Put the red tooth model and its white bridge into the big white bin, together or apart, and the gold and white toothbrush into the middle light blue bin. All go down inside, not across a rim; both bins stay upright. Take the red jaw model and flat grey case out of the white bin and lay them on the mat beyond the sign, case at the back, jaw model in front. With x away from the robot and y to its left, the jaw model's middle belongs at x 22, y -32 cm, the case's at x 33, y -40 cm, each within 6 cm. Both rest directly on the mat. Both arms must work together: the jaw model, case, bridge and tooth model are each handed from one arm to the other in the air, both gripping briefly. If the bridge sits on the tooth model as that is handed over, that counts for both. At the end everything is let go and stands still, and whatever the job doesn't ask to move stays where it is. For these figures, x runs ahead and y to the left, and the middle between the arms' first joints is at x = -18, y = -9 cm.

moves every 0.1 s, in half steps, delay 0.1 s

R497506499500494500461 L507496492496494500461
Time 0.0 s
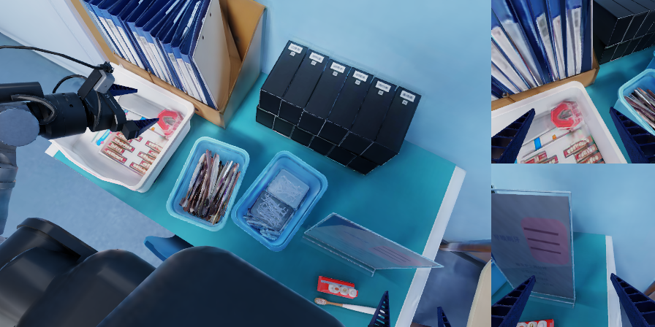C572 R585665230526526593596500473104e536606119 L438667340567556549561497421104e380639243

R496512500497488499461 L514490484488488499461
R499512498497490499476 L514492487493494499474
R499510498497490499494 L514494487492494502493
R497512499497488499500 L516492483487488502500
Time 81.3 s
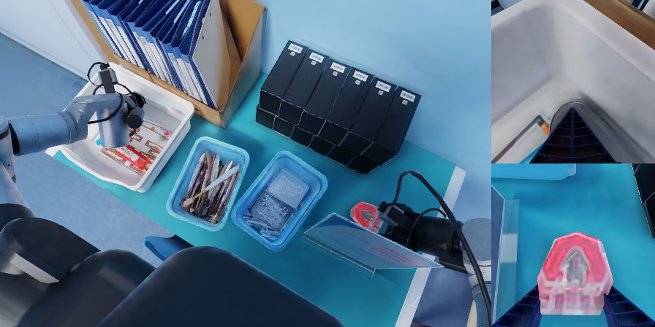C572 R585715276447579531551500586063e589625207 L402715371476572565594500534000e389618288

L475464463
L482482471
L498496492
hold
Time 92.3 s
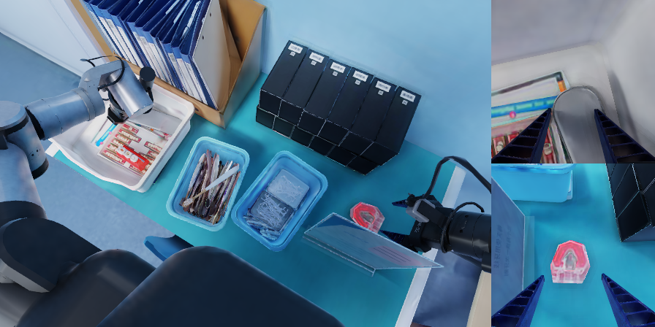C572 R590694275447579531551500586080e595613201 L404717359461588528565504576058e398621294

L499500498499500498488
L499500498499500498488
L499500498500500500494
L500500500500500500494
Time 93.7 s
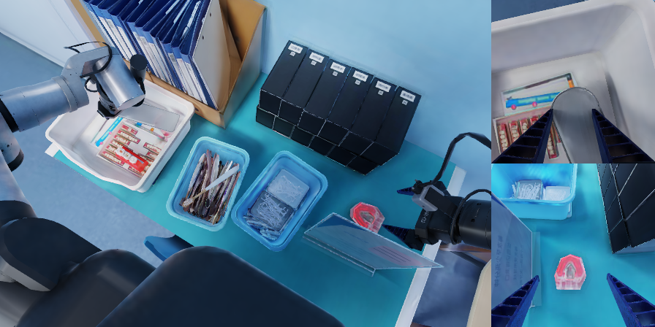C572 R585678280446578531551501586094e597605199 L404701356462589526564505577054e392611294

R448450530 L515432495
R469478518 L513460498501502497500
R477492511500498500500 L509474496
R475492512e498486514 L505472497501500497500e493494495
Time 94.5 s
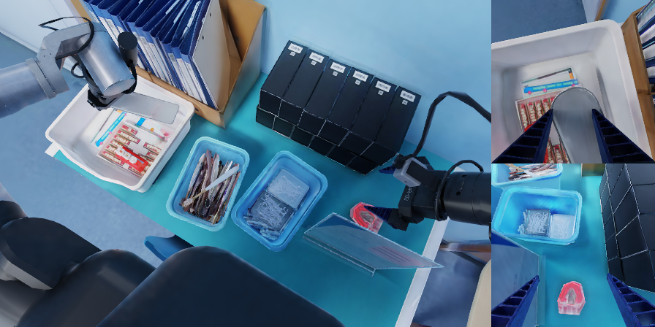C572 R571666287444578529547501588094e596599204 L408685353464590526564503576054e388601292

R478496509500496500500 L513480498501498497500
R474496510 L515482495
R472496511 L517480494
R472496511500496500500 L519480493501500497500
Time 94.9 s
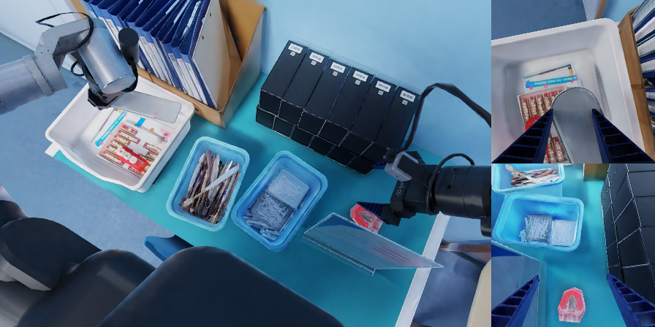C572 R566664290443577528546502589094e596599206 L411681352465590526564503577054e388600292

R472496511 L521482492
R474496510 L519482493499500498500
R474494510501498502500 L519482493498500496500
R478496509 L517484494
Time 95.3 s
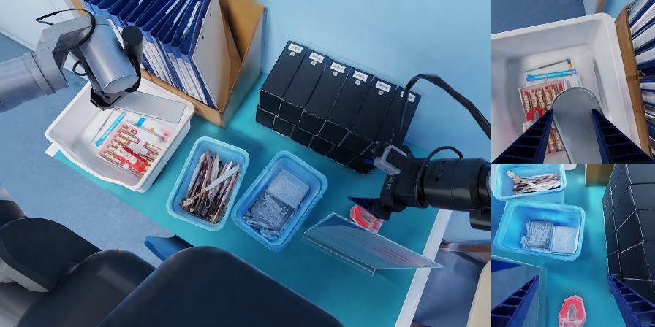C572 R561663292443577527545502589094e595599209 L414678350466591525564502577054e388599293

R477496511e495490513 L517488494
R474496510500496500500e494488516 L521492492501498497500
R471498510 L526496490
R471498510 L526494490
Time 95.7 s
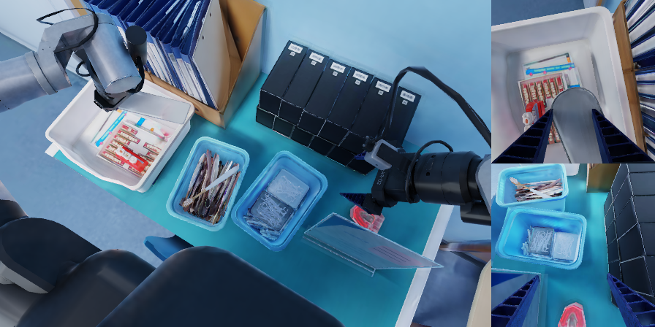C572 R556662294441577527544502590094e594598211 L418677348467591524563502578054e389599293

R472496511 L526494490501500497500
R474496510500496500500 L524496490
R471496510 L523496489498500496500
R479498508 L521496492e504486505
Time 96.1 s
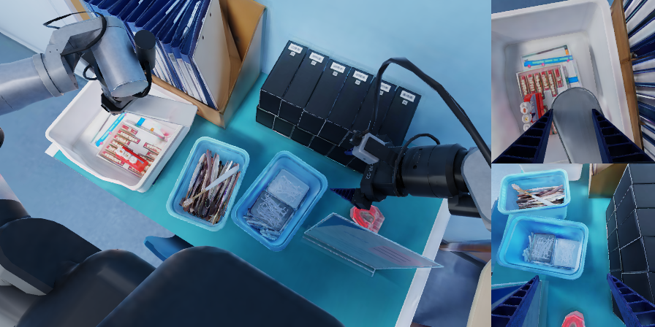C572 R550661296441576526542502591094e593597214 L423676345469592524563501578054e390600294

R477498507500498500500 L519496493e504486505
R473500509 L519494493501500497500
R470498508501496502500 L523496489
R470498508 L525498488
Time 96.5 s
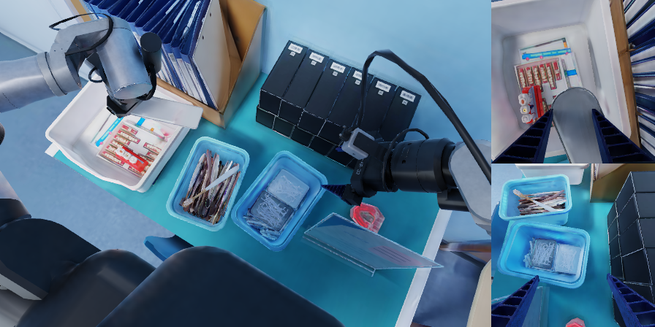C572 R545660298440576525541503591094e592597216 L427676343470592523562500578054e391599296

R471498510 L525498488
R471498510 L523496489501500497500
R473498509500496500500 L524496490e507490505
R477498507 L521496492498500496500e507486505
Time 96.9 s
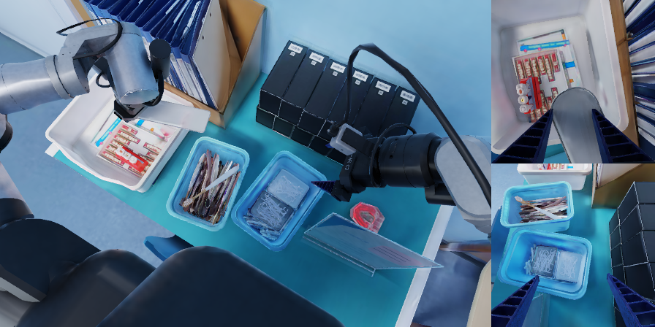C572 R539659300439575525540503591094e591597219 L432676340471593523562499578054e393600297

R477500507 L519496493
R474500506 L519496493
R470498506 L523498489501500497500
R472500507500496500500 L523498489
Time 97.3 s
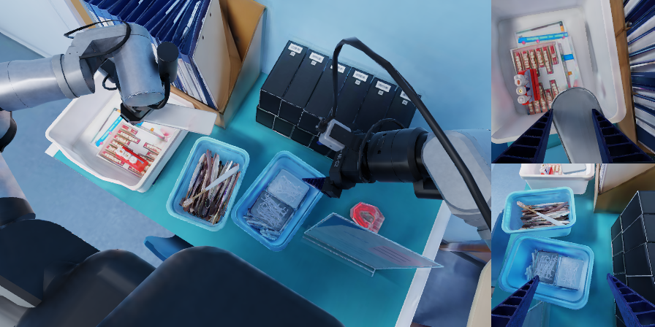C572 R534658301439575524540503592094e590597221 L436675338473593523562499579054e395600298

R470500508 L523496489499500498500
R472500507 L523496489e511488508
R472498507 L523498489500500496500e511482508
R476500505500498500500 L519496493
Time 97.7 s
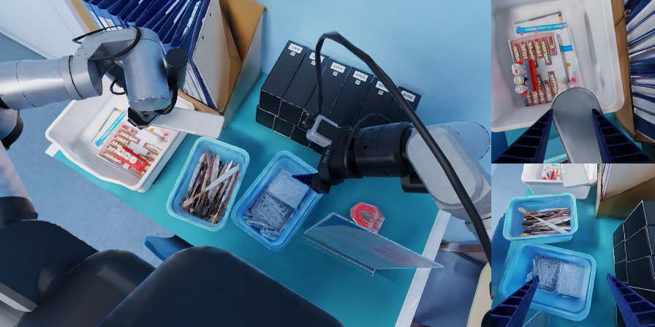C572 R529658303438575523538503592094e588597224 L441675335474594522562498579054e397600300

R476500505 L518496491
R474502506500498500500 L522498489
R470500506 L523498489499498498500
R470500506500498500500 L523496489e512488507
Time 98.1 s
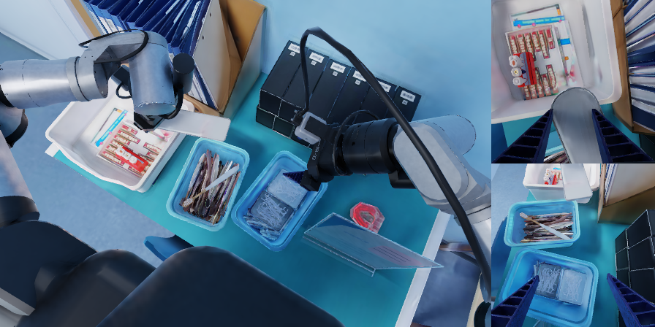C572 R523657304438575522537503593094e586597227 L445675333475594522561498579054e399599301

R471500505 L523496489498500496500e512484507
R471502505500496500500 L522496491
R471500505 L522496491
R476500505 L522498489501500497500
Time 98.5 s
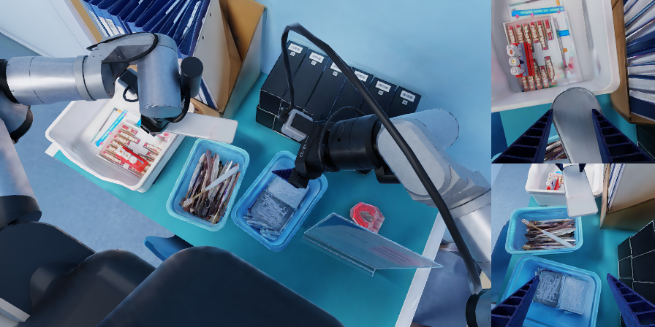C572 R517657305437575521536504593094e584597230 L450674331476595521561497579054e402598302

R480500505 L518498491e509486505
R480502505 L516498492e510484506
R479502503501498502500 L513496496
R482502504 L515498495499500498500
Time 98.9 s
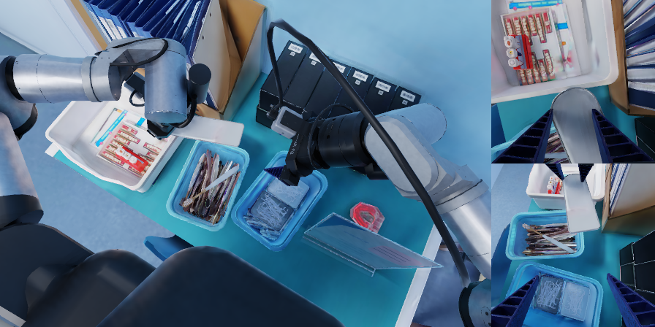C572 R513656306437574521535504594094e582597232 L453674329477595522560496580054e404597303

R484502503 L514498493
R486500503 L511498495
R487502502 L511498495499500498500e505484502
R488502503 L509498496e504480503
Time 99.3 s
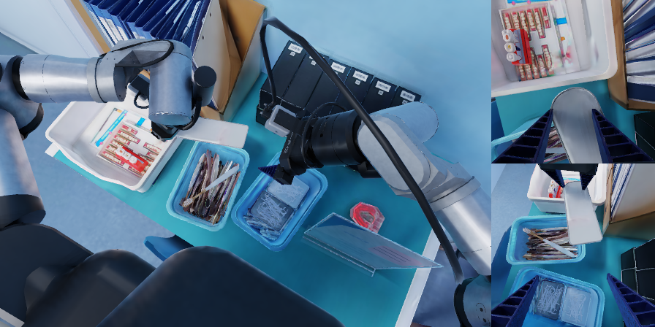C572 R510656306436574521535504594094e581598233 L456674327478595521561496580054e406598304

R487502502 L506496499
R490502503 L508498498
R490502503 L509498496499500498500
R490502503500498500500 L507498496
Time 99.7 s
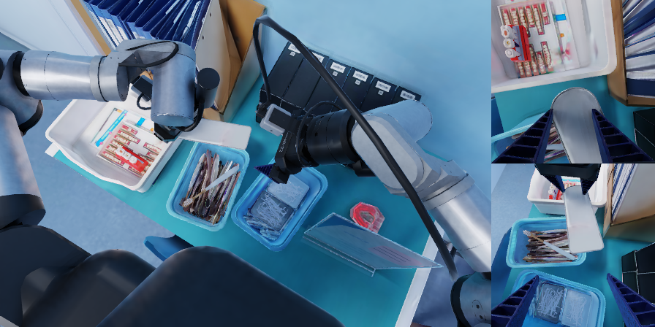C572 R508656307436574521535504594094e580597234 L458674326479595521561496579054e408596305

R490502503 L508498498
R490502503 L510498497e505484502
R490500503 L510498497501498497500e505482502
R492502502 L506496499
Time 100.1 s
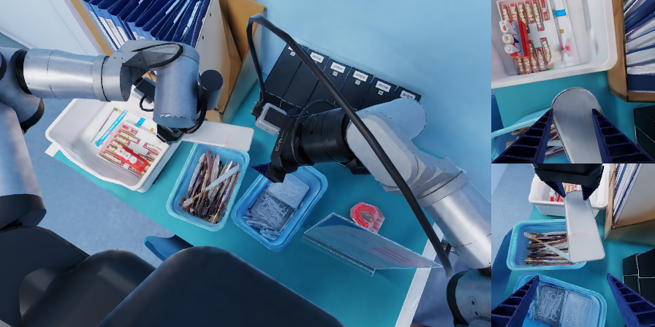C572 R506656307436574520534504594094e579598235 L459674325479596520560496580054e409595305

R492502502 L505498497
R489502501 L507498496
R492502502 L505498497
R496502500
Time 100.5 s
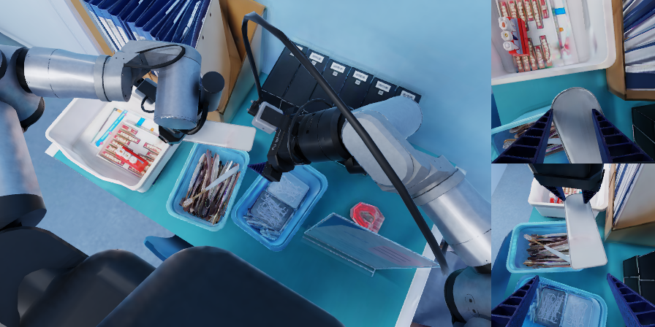C572 R505656308436574521534504594094e578597236 L461674325480596521560495580054e409594306

hold
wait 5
L511488495500508500500
L520478490500516500500
L536462487499514498500
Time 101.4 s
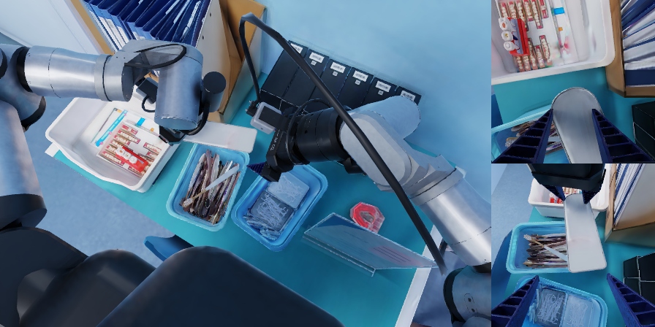C572 R504656308436574520534504594094e578597236 L462672324480596521563496578054e410593306

L546450484500508500500
L533466495
L512490501e505484502
Le497488499
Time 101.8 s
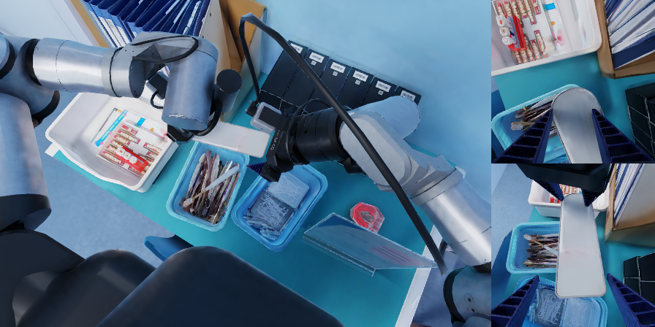C572 R504656308436574520534504594094e578597236 L469665322482596522567496574054e415592307

L497500504
hold
hold
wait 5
R500500500500498500460
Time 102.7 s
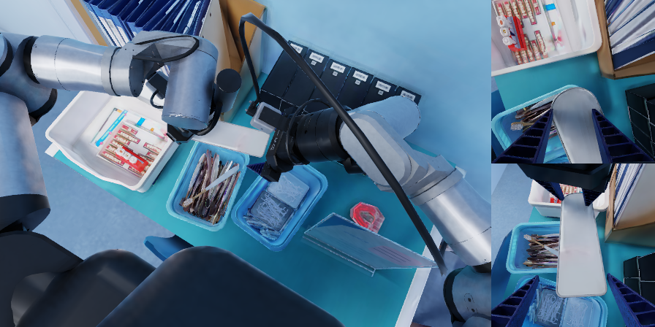C572 R504656308436574520534504594094e578597236 L468665322482596522567496574054e415590307

R500500500500498500460
R501500502500500500460
R501500502500500500460
R500498500500500500460
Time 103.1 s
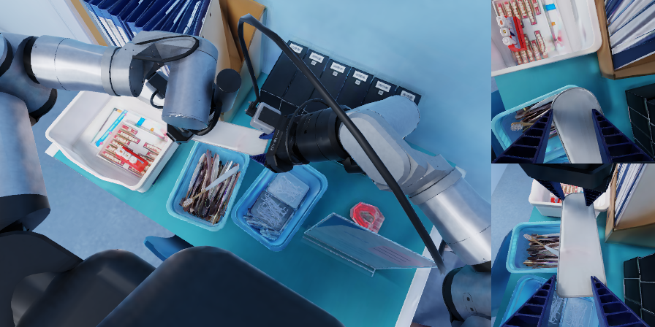C572 R504656308436574520533504594046e578597236 L468665322481596522567496574054e415590307

R503498501500500500460
R503498501500500500460
R503498501500500500460
R500498500
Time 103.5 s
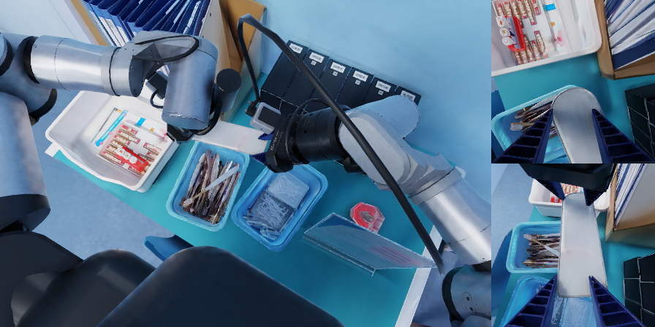C572 R504656308436574520533504594043e578597237 L468665322482596522567496574054e415590307

R500500500
R500500500
hold
L499500498500500500535
L499500498500500500535
L500498500500500500524
L500498500500500500506
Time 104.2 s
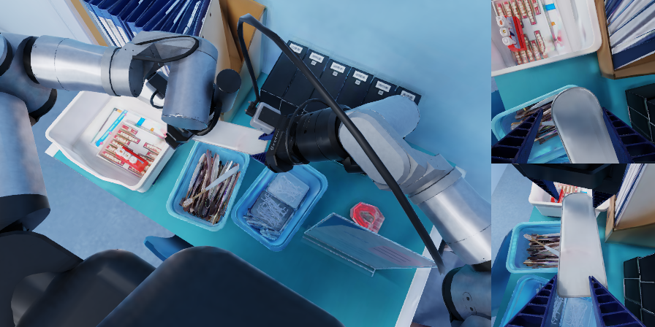C572 R504656308436574520533504594043e578597237 L468665322482596522567496574084e415590307

hold
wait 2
L487484506498498496500
L475468512497498495500
L462450518496496493500
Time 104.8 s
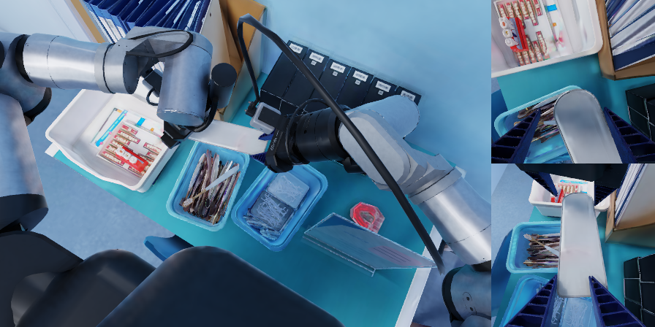C572 R504656308436574520533504594043e578597237 L466663323483596521566496575087e412588306

L453438518493494490500
L450432525493492490500
L451432526493494490500
L470460517497496495500
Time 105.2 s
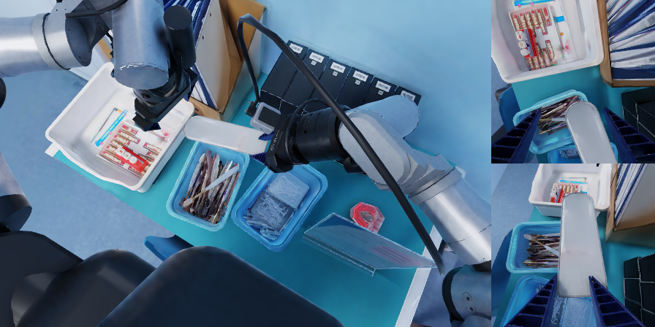C572 R504656308436574520533504594043e578597237 L456650326488598515564496577087e402582301

L491488509
hold
hold
R510502502501502502490e505504496
R537508502499506507490e517512480
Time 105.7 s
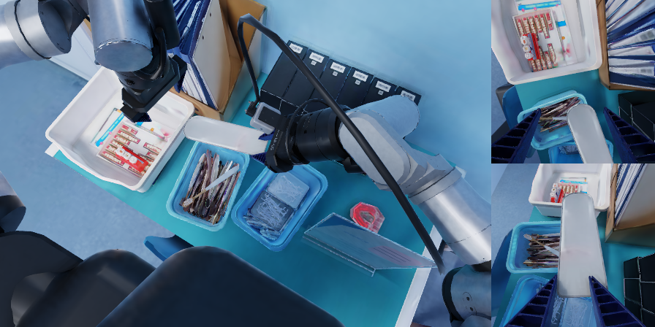C572 R504656308436574520534504594043e578598236 L454647328489598514563496578087e399579298

R574518502499510512490e531524463
R613530498498518514490e544534443
R645542487497522517490e551538426
R670552470499526516490e550538411
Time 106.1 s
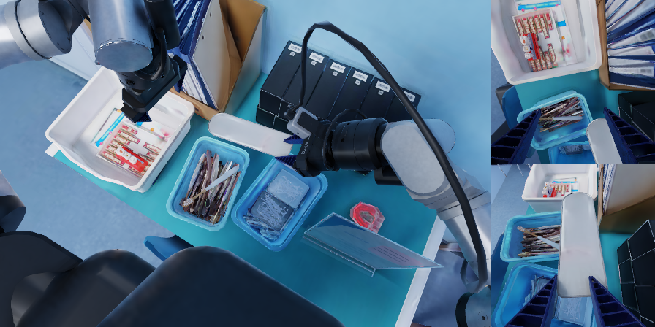C572 R522661307431568526541507591043e585603226 L454647328489598514563496578087e399579298

R690560452502532513490e548534397
R697562430503532510490e541526389
R700562409504532503490e532516387
R692554393504532498490e523504388
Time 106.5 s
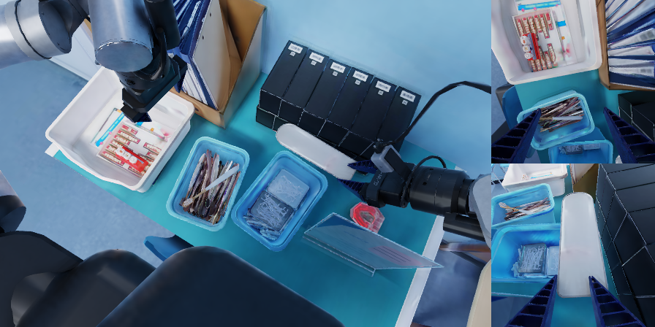C572 R562673296433562542558508581043e594608205 L454647328489598514563496578087e399579298

R676542383504528494490e515494399
R653532385504524489490e509486413
R624520399503520488490e503482429
R590510420502514490490e500484451
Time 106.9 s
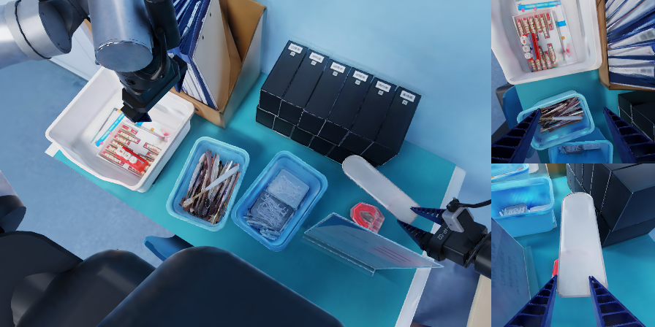C572 R596681273446564555573501569043e598607186 L454647328489598514563496578087e399579298

R552502452501508493490e500490473
R518500482e500498491
hold
hold
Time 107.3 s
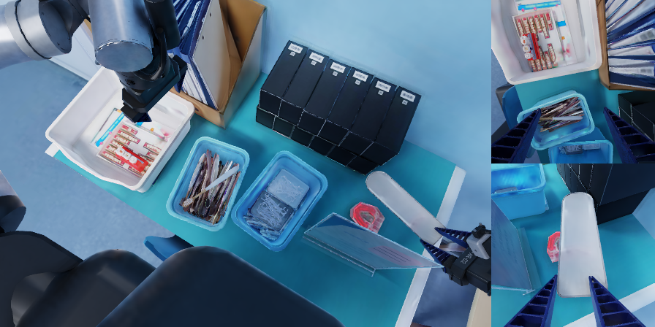C572 R606681264452566558576498565043e598605179 L454647328489598514563496578087e399579298

hold
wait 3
R507510496501504502490
R514518493501508502490
R520524490501510502490
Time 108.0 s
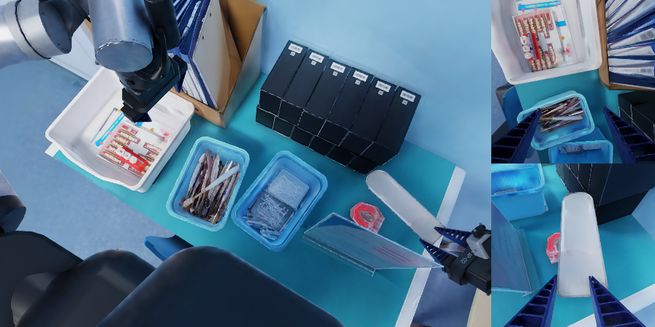C572 R607682264453565559577498564043e597606179 L454647328489598514563496578087e399579298

R519520493503510501490
R515524495501512502490
R512526497501514502490
R511528499503514501490
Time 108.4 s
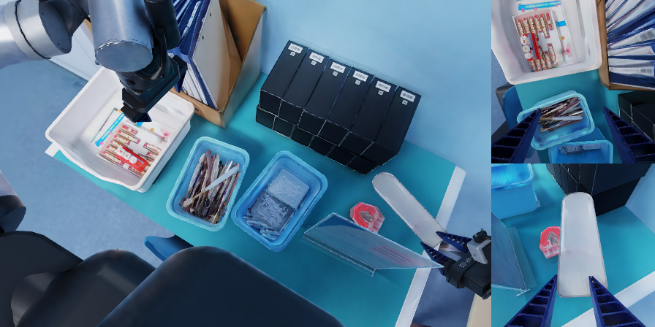C572 R610687263457564564582498557043e597609178 L454647328489598514563496578087e399579298

R508528498503512501490
R504528500501512502490
R504528503501514502490
R502526504503514501490
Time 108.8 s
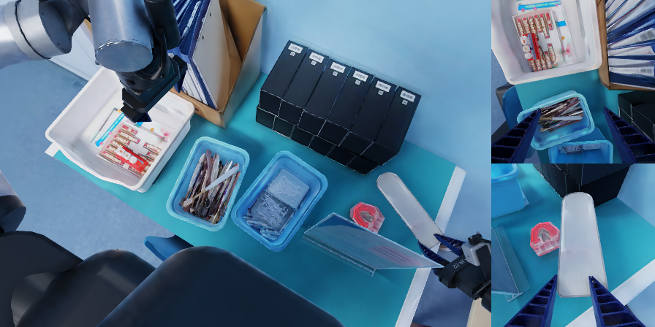C572 R612693263463563568587498549043e596612176 L454647328489598514563496578087e399579298

R501526502503512501490
R502528504501512502490
R503528505501514502490
R500528504503514501490
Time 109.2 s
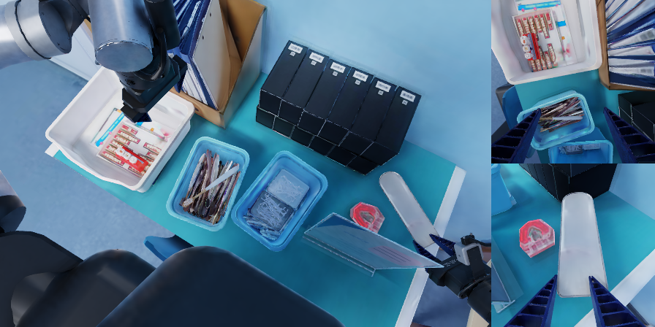C572 R612699264469562573592499540043e595615174 L454647328489598514563496578087e399579298

R499528503504514503490
R499526503502512504490
R502524504501510502490
R504522505502510499490
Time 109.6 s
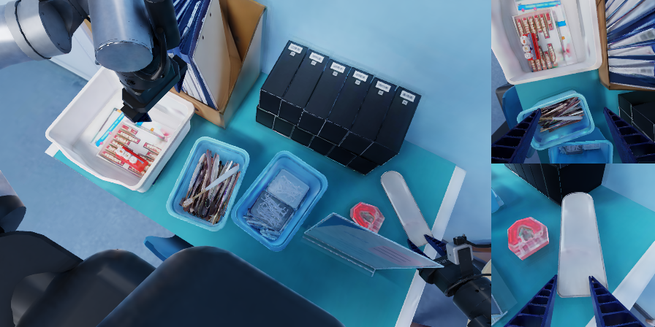C572 R612705265475560576595500531043e593619173 L454647328489598514563496578087e399579298

R504520503502510499490
R501518502501508502490
R501510502
R504510500500504500490
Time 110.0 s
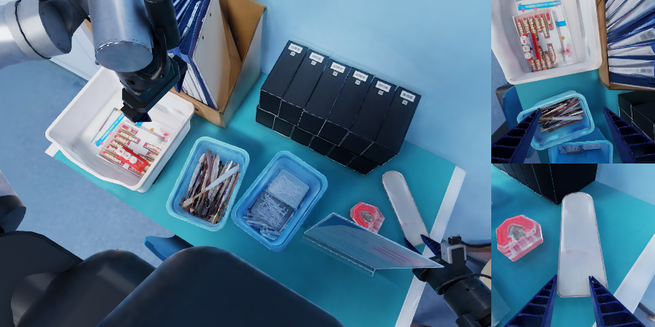C572 R612708265479559578597500526043e592621173 L454647328489598514563496578087e399579298

R504512500
R500514500502504499490
R502512499
R500512500
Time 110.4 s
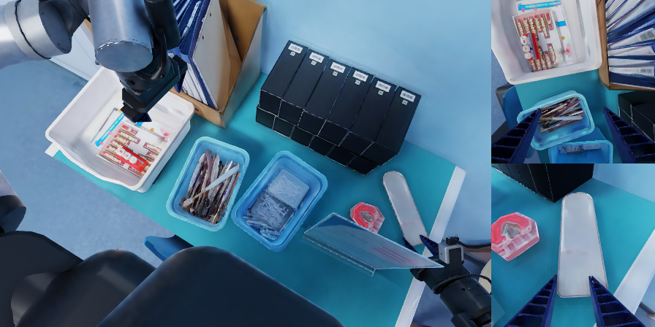C572 R612711265481559579597500523043e591623173 L454647328489598514563496578087e399579298

R503510501
R503508501500502500490
R503504501
R503506501
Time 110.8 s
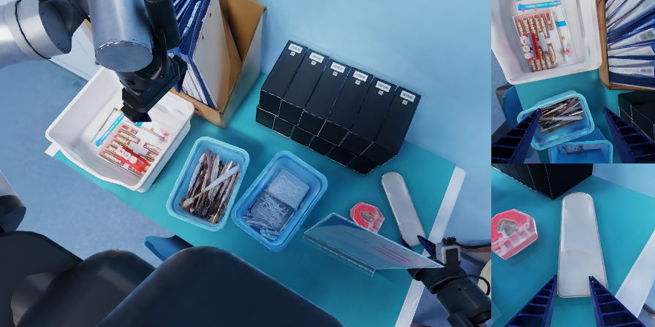C572 R612713265482558579597500522043e590625173 L454647328489598514563496578087e399579298

R502508499
R500508500
R503508501
R503508501
